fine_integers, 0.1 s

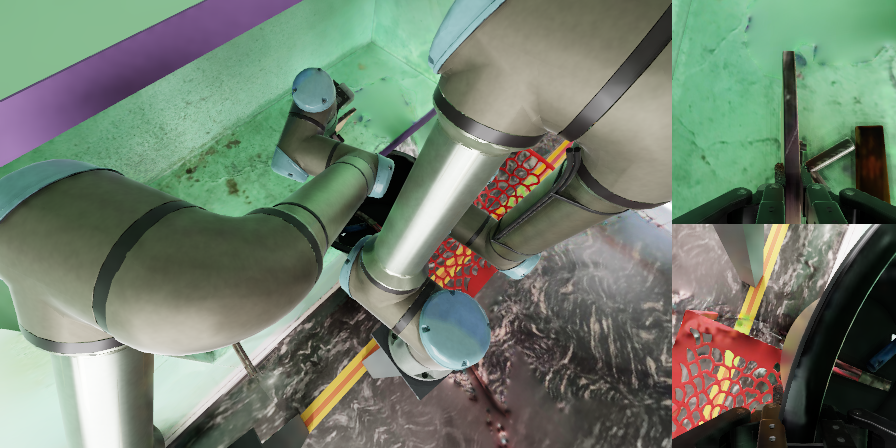R 221 -470 -86, 10 5 -99, 88 47 11, 20. L 554 -364 67, 36 -31 -88, -93 -17 -32, 13. Camera 49 -32 745, 35 -26 -90, -59 -81 0
22062,-46994,-8588,15887,26429,1477,1973,55445,-36409,6701,-22684,20266,-7652,1321

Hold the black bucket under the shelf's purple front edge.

22054,-46992,-8595,15888,26420,1489,25,52404,-36478,7143,-24014,20862,-6586,30
